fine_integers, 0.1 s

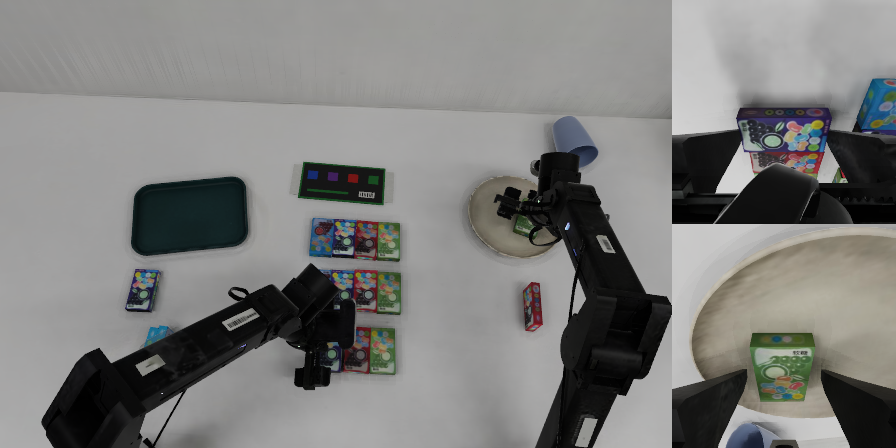R 521 -376 22, 40 -15 -90, 36 93 0, 68. L 232 30 20, 0 -37 -93, 100 -1 0, 81. Camera 18 18 883, 48 1 -88, 4 -100 1
52076,-37569,2236,4960,26586,-1062,6807,23158,3032,2028,20227,20049,-3891,8101

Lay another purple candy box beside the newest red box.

52079,-37565,2028,4946,26701,-1070,6201,23361,1903,1721,20209,20107,-3797,7598
